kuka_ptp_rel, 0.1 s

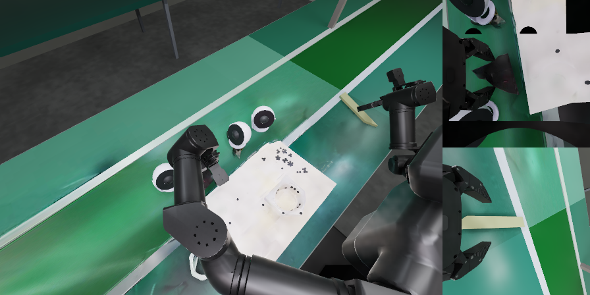R joints 3 -21 -52 -110 60 75 92, 263 -672 44, 46 -18 -87, -37 -93 0, 108. L joints -84 32 -89 -62 -48 -59 -51, 555 189 31, 25 -5 -97, 15 99 -1, 79. Camera 232 367 807, 39 -35 -85, -67 -75 0

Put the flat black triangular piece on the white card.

L: PTP_REL {A1 -0.12, A2 0.04, A3 0.03, A4 0.02, A5 0.02, A6 -0.09, A7 0.02}
L: GRIP(37.5)
